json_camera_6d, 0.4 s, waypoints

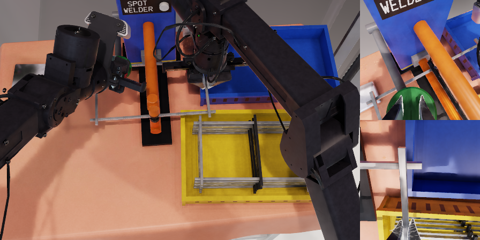R 52 -69 867, -1 43 90, 100 -7 4, 5. L -117 -104 807, 29 -33 90, 92 35 -17, 16. Camera 868, 1 -41 -91
{"right": {"position": [0.052, -0.069, 0.867], "rotation": [-0.083, -0.901, 0.426, 0.997, -0.072, 0.043], "gripper": 0.005}, "left": {"position": [-0.117, -0.104, 0.807], "rotation": [0.258, -0.878, -0.402, 0.923, 0.347, -0.167], "gripper": 0.016}}

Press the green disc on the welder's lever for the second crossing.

{"right": {"position": [0.053, -0.070, 0.867], "rotation": [-0.082, -0.902, 0.423, 0.997, -0.073, 0.039], "gripper": 0.000}, "left": {"position": [-0.119, -0.108, 0.788], "rotation": [0.267, -0.887, -0.376, 0.923, 0.348, -0.165], "gripper": 0.015}}
